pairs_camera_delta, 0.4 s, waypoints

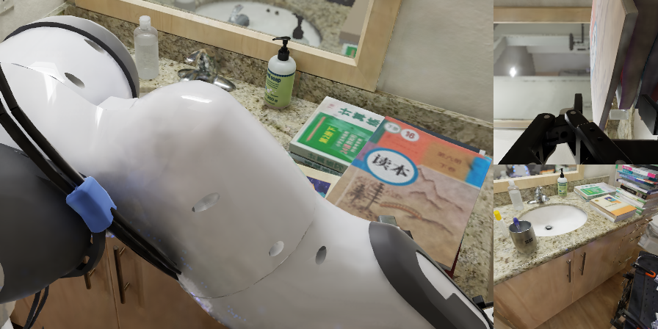R 183 98 733, 1 -68 73, -9 73 68, 60. Camera 813, 8 -72 -68

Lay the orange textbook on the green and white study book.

position x=+10 y=-7 z=+1 rotation rx=+0.1 ry=+2.2 rz=+1.4 grip=+1
